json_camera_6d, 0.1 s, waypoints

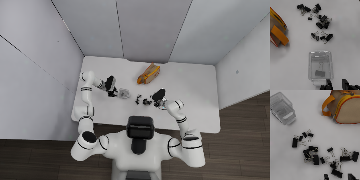R 175 92 1195, -15 1 99, 80 -58 13, 44. L -150 27 1216, 43 34 84, -22 94 -27, 26. Camera 1276, 0 -32 -95
{"right": {"position": [0.175, 0.092, 1.195], "rotation": [-0.577, -0.813, -0.079, 0.802, -0.582, 0.131], "gripper": 0.044}, "left": {"position": [-0.150, 0.027, 1.216], "rotation": [0.876, 0.069, -0.478, -0.218, 0.939, -0.265], "gripper": 0.026}}

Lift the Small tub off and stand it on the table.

{"right": {"position": [0.175, 0.091, 1.195], "rotation": [-0.579, -0.810, -0.089, 0.799, -0.586, 0.137], "gripper": 0.044}, "left": {"position": [-0.124, 0.034, 1.220], "rotation": [0.877, 0.061, -0.477, -0.212, 0.939, -0.271], "gripper": 0.026}}
